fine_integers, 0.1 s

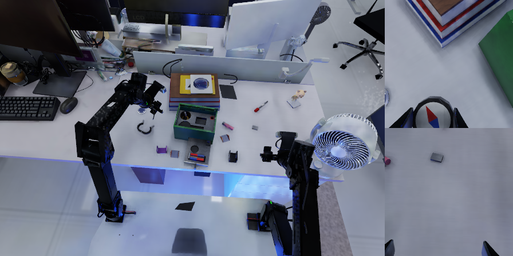R 252 -330 159, 71 0 -71, -1 -100 0, 71. L 458 198 131, 40 -28 -87, -58 -82 -1, 33. Camera -137 9 932, 52 1 -85, 5 -100 2
25155,-33025,15892,29032,-168,11989,7124,45839,19765,13098,27671,-8836,7265,3305

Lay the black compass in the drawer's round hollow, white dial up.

25152,-33029,15888,29036,-176,11987,7062,42901,18184,14571,27696,-8726,7269,2536
